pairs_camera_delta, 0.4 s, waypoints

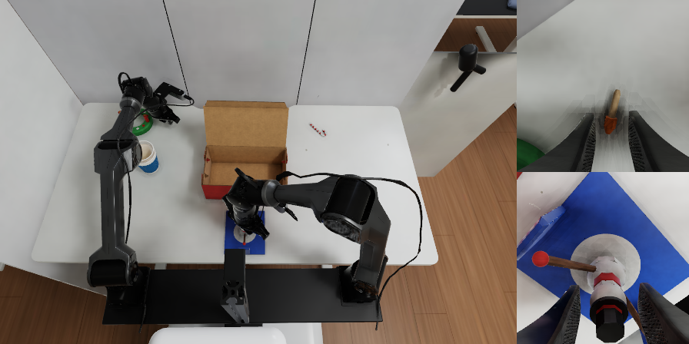R -36 155 905, -2 50 87, 71 61 -34, 41. L -332 -194 1139, 13 26 96, 85 46 -24, 23. Camera 933, 1 -48 -88

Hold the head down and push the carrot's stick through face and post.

R: position x=+0 y=+0 z=+0 grip=-1 | L: position x=-1 y=+3 z=+4 rotation rx=-1.0 ry=+0.3 rz=+1.5 grip=+1
